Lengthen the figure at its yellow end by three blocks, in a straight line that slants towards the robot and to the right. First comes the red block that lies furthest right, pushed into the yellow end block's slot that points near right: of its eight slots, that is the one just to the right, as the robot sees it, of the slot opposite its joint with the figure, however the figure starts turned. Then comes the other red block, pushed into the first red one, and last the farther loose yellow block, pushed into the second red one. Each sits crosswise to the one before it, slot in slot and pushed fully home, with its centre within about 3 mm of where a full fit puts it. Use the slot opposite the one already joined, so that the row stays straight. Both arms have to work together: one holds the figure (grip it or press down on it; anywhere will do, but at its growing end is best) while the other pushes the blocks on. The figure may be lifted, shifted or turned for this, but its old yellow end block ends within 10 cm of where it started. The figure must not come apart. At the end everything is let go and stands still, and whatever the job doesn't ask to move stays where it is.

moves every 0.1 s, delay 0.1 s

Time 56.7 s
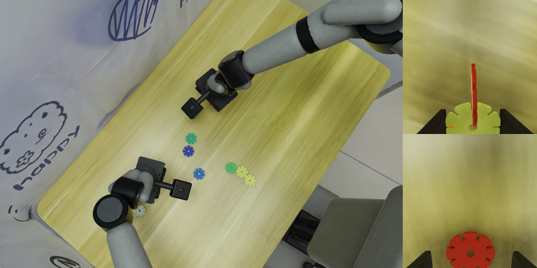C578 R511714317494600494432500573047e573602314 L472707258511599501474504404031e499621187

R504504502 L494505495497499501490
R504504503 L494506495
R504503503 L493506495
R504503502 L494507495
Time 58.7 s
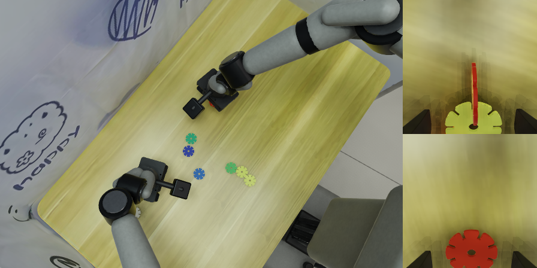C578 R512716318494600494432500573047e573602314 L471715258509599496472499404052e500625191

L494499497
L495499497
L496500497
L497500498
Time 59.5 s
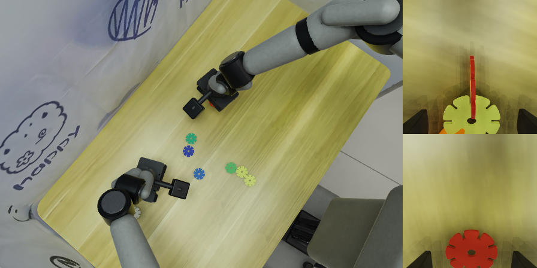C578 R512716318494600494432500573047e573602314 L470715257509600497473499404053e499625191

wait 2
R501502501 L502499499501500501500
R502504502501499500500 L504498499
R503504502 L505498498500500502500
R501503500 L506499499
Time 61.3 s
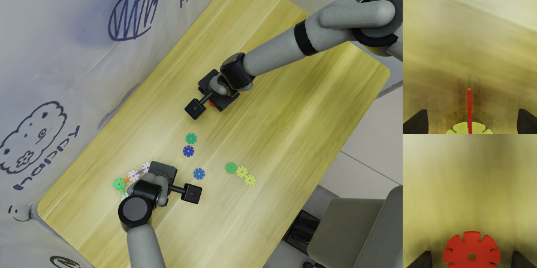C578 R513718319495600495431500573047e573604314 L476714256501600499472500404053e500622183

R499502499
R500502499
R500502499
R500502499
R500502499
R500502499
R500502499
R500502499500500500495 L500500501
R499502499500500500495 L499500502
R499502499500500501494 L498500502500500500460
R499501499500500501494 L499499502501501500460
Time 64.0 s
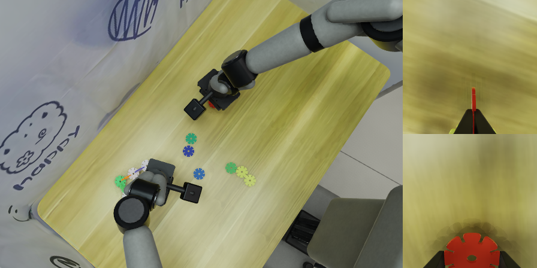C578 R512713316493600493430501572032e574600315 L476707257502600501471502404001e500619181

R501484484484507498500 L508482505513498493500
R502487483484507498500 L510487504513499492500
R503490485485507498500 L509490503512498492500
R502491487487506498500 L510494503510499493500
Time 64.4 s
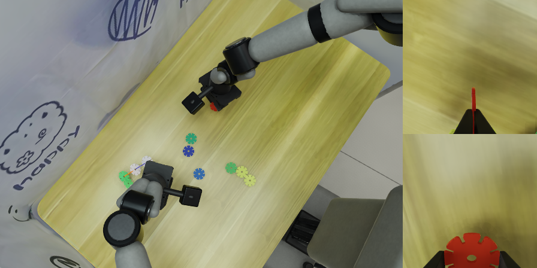C578 R513707311496596474438518577032e577598316 L478699259512598519475521406001e501615175

R502492486487506498500 L511493503510499493500
R503492485485506498500 L511491504511499492500
R502492488487506498500 L509492504510498493500
R502492490487506498500 L509493503510498493500
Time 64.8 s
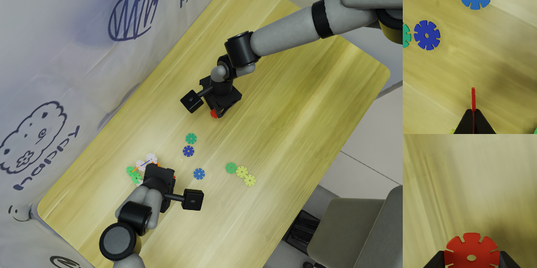C578 R513704305495590458444533576032e579599317 L482695261520592533479537409001e502616172

R501491487486507498500 L511492504512499492500
R502492489487507498500 L510492503511499493500
R502492489487506498500 L510493503510498493500
R502491488485506497500 L512491505511499492500
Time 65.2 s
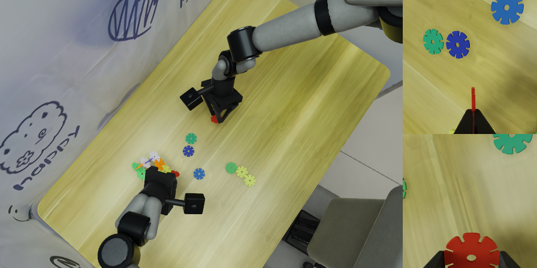C578 R513702300494582444450546573032e581600318 L485692262528584547485552416001e503617168

R501491489486506498500 L510492505511499493500
R501491489487506498500 L510492504511498493500
R501491488486507498500 L511492504511499492500
R501491488487506498500 L510492503510499493500
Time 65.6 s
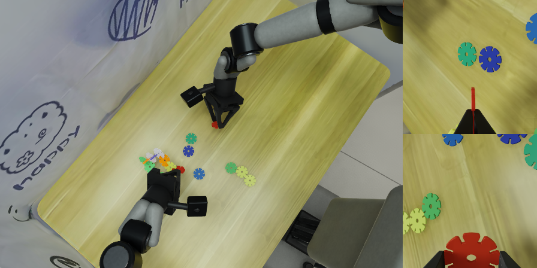C578 R513699295491572431456560567032e582602319 L489689264534572560492566425001e504619166

R502491489487506498500 L509492504510498493500
R501490488486507498500 L509492503511498493500
R501490489486506498500 L510492504511499493500
R502491488486506498500 L510492504510499493500
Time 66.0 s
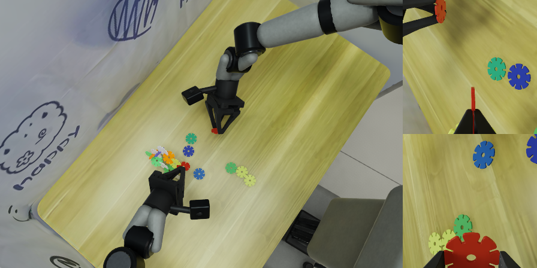C578 R513696290487559421462571559032e583605320 L492685266539559571501577436001e505622164

R501489487485506498500 L510492503511499493500
R501490489487506498500 L509492503510499493500
R501490487487506498500 L509495502508500494500
R501489486485506498500 L508494503508500495500
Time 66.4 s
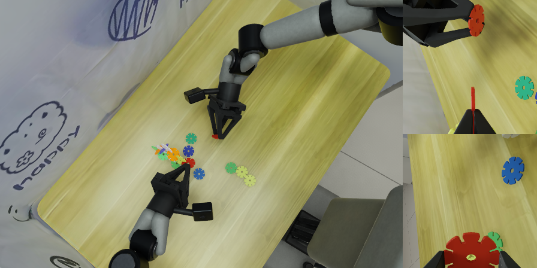C578 R513694286481546413468581549032e585608321 L495681267543544579510584447001e505625163

R501489487486505498500 L506494503508499496500
R502490488486505498500 L506496502505499497500
R501488487485506498500 L506498502504500497500
R501489488486505498500 L504498502503500498500
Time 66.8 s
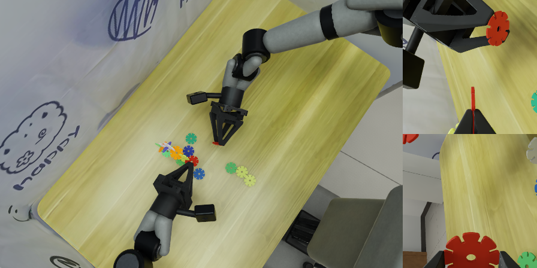C578 R514691281477532408472588538032e586610322 L496680268544535583514588455001e506627162

R501489488486505498500 L503499501
R500487487485506498500
R501489488486506498500
R501490489487506498500
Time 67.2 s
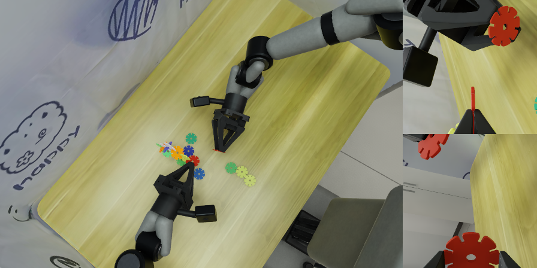C578 R514688276470515406478595522032e588614323 L497679268544533583516589456001e506628162

R500488489486506499500
R500488489486505499500
R500489490486505499500
R499488491487506499500
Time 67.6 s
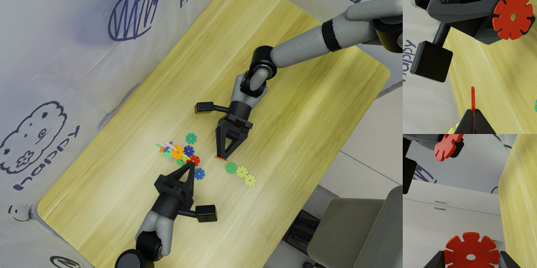C578 R515686271464500407482598507032e590618323 L497679268544533583516589457001e506628162

R499488491487506499500
R500491494491504499500
R500492495492503499500
R500491495491504499500
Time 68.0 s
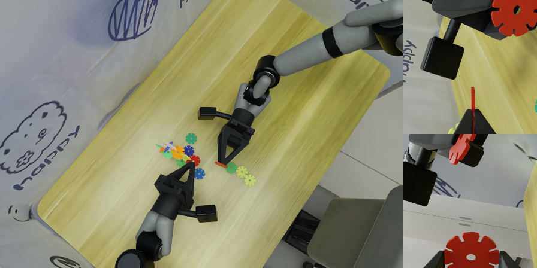C578 R514683267459489410484599495032e591621323 L497679268545533583516589457001e506628162

R500492494490504500500
R500492495491504500500
R500493496492503499500
R499492496492503499500
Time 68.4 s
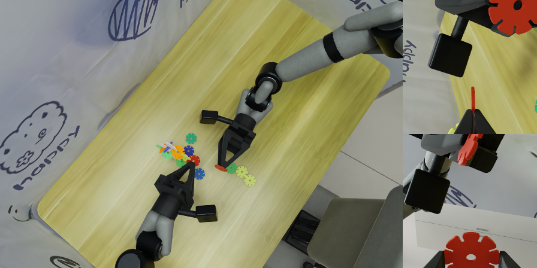C578 R514681264455480413484598486032e592623323 L497679268545533583516589457001e506628162

R498493497493503499500
R497492497493503500500
R497492498493503500500
R497492497493502500500
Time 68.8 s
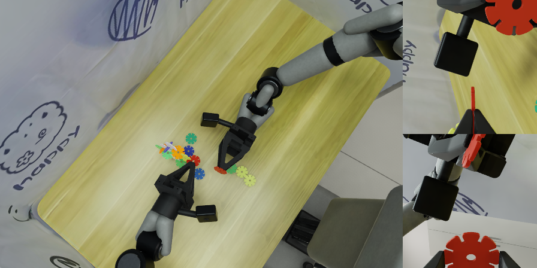C578 R514680263451475416485597480032e593624323 L497679268545533583516589457001e506628162

R496493498495502500500
R494493500496502500500
R493493500496501501500
R492493500496501501500
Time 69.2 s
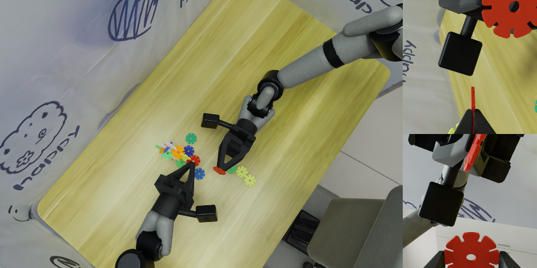C578 R513680263449473418486596476032e593625323 L497679268545533583516589457001e506628162

R494494501497501501500
R494495503
R494495504
R494494503
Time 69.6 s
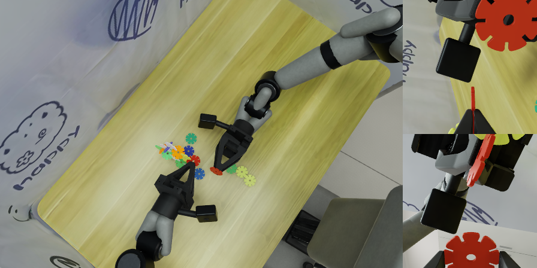C578 R511679263449471419484596475032e592626323 L497679268545533583516589457001e506628162

R496495502
R497495502
R498495502
R498495502
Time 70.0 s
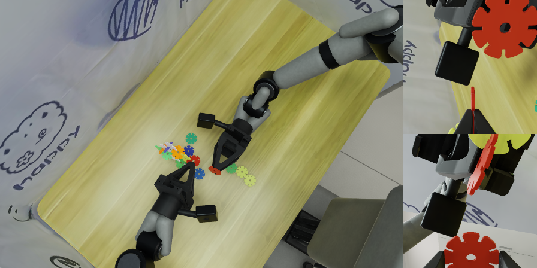C578 R510679263449471419484596475032e591627322 L497679268545533583516589457001e506628162

R498495502
R498496502
R499498501
hold
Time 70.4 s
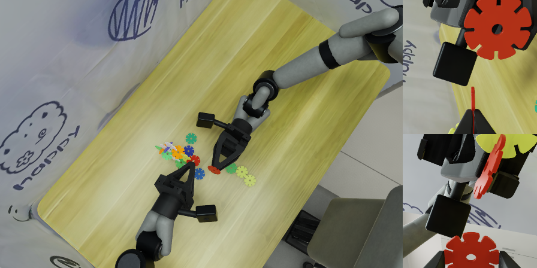C578 R510678263449469420484595474032e592627322 L497679268545533583516589457001e506628162

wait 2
Re510511501
Re520522502
R504505498e525528500
R508510498501499497500e526532498
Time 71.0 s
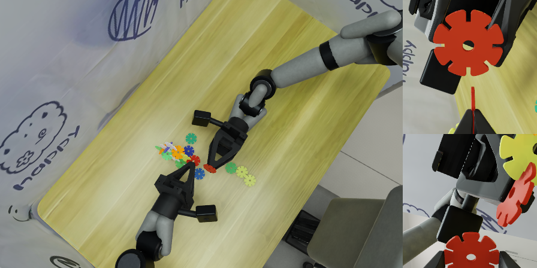C578 R508675264449467421482594473032e594631323 L497679268545533583516589457001e506628162

R506506498e521526497
R505504498
R505505500
R502502502
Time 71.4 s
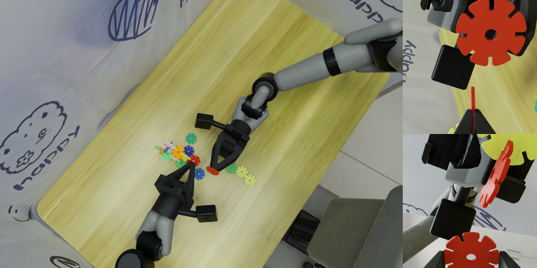C578 R509677263449467421484595472032e599637322 L497679268545533583516589457001e506628162

hold
hold
hold
hold
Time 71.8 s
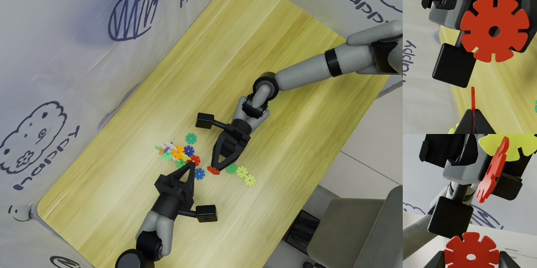C578 R510677263449469420484595473032e601639322 L497679268545533583516589457001e506628162

hold
hold
R498499501
R496499502
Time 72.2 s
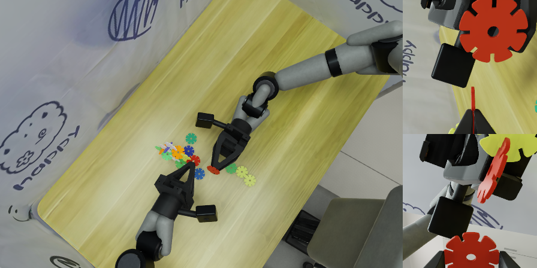C578 R510677263449469420484595473032e601639322 L497679268545533583516589457001e506628162

R495499503
R494500503
R494499502
R494498501
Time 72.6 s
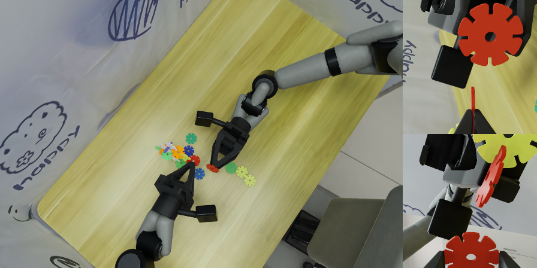C578 R509678264449469420485595473032e601639322 L497679268545533583516589457001e506628162

R495499502
R495499502
R495498502
R495498501
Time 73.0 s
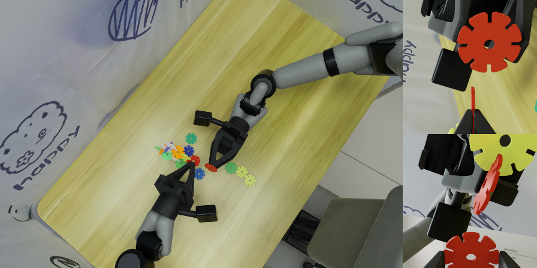C578 R508678265449469420485595473032e600640322 L497679268545533583516589457001e506628162

R495498501
R497498501
R497498501
R497498501
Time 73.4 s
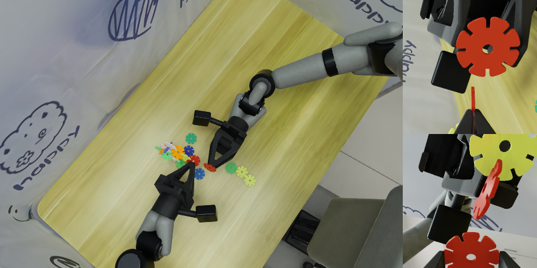C578 R508678265449469420485595473032e599640321 L497679268545533583516589457001e506628162

R497498501
R498498500
hold
hold
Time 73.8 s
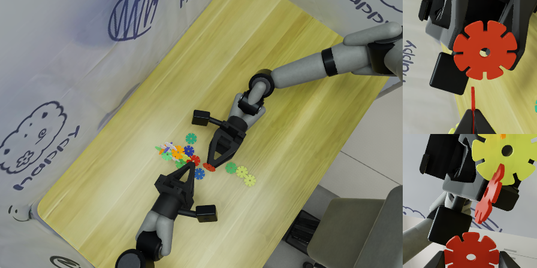C578 R507678265449469420485595473032e599640321 L497679268545533583516589457001e506628162

hold
R499499501
R498499501
R498498501
R498498501
R498498501
R497498501
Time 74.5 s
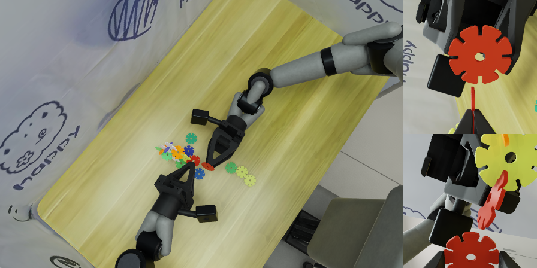C578 R506677265449469420484595474032e599640321 L497679268545533583516589457001e506628162

R498498501
R498498501
hold
hold
